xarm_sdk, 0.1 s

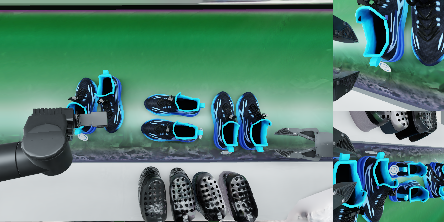R 282 -412 178, 4 77 -64, 99 -10 -6, 54. L 333 351 175, -5 36 -93, -99 -11 1, 55. Camera 306 -7 850, 13 0 -99, 0 -100 0
right.set_servo_cartesian([282.4, -411.9, 177.9, -174.6, -50.3, 80.0])
right.set_gripper_position(425)
left.set_servo_cartesian([332.5, 350.5, 174.6, 179.3, 21.3, -83.8])
left.set_gripper_position(432)

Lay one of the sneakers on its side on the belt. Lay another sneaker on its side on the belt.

right.set_servo_cartesian([279.3, -414.6, 171.6, -174.9, -50.3, 82.6])
right.set_gripper_position(426)
left.set_servo_cartesian([333.7, 344.1, 167.4, 177.9, 23.9, -85.9])
left.set_gripper_position(424)
